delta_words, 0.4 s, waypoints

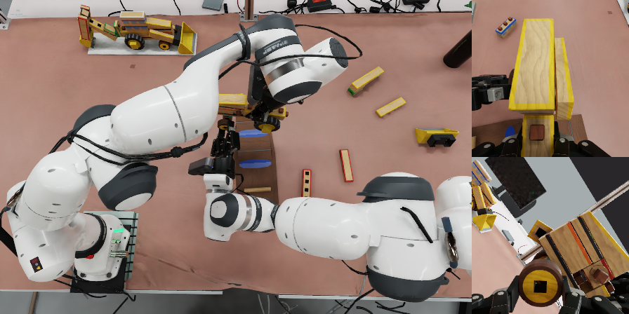R -51 836 382, 7 -5 100, 58 -81 -8, 51. L 25 797 415, -52 85 7, 9 -2 100, 32. Camera 1057, -2 95 31, 100 3 0

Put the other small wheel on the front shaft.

R right 10 up 4 near 20 tipnear 1 cw 1 tipright 11 close 40 L left 3 down 1 away 4 ccw 1 close 32
